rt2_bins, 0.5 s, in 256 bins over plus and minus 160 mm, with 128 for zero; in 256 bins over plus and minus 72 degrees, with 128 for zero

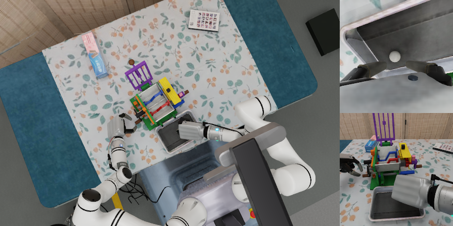R 300 -33 37, 34 -9 -93, 26 97 0, 29, tips -11 71 130, -10 124 137, -17 87 81, -34 86 77, -53 91 74. L 416 181 55, -11 -67 -74, 96 12 -25, 34, tips -5 67 135, -4 124 142, 7 85 85, 25 87 81, 44 93 78. Camera 255 77 1385, 10 -5 -99, -44 -90 0

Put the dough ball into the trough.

0 132 127 118 128 128 128 160 128 128 128 128 128 128 128 128 128 128 128 128 128 128 128 128 128 128 128 128 128 172 128 128 128 128 128 128 128 128 128 128 128 128 128 128 128
